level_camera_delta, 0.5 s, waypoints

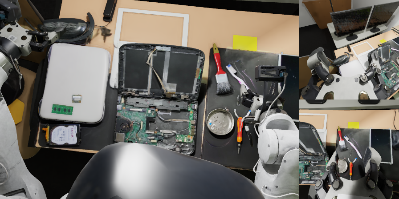R 307 843 213, 3 67 74, 100 -1 -3, 78. L -259 676 354, 48 26 84, 87 0 -50, 120. Camera 1024, 0 98 21, 100 0 0

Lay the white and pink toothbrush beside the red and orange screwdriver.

R512577526447461486460
